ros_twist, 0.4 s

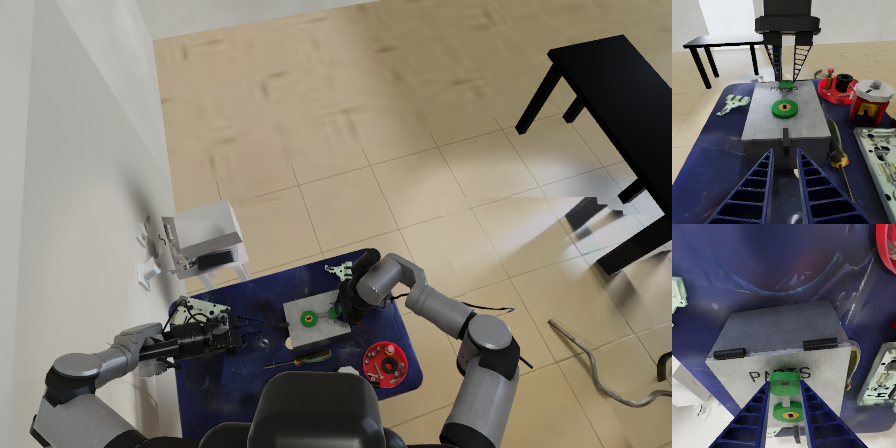R 395 -56 106, -1 29 -96, -99 -15 -3, 29. L 343 151 136, 28 -93 -26, -96 -28 -2, 23. Camera 73 -40 1272, 46 0 -89, 1 -100 1

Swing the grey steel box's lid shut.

right_twist: {linear: {x: 0.000, y: 0.000, z: 0.000}, angular: {x: 0.00, y: 0.00, z: 0.00}}
right_gripper: {position: 0.000}
left_twist: {linear: {x: -0.002, y: 0.002, z: 0.003}, angular: {x: 0.00, y: 0.00, z: 0.00}}
left_gripper: {position: 0.024}
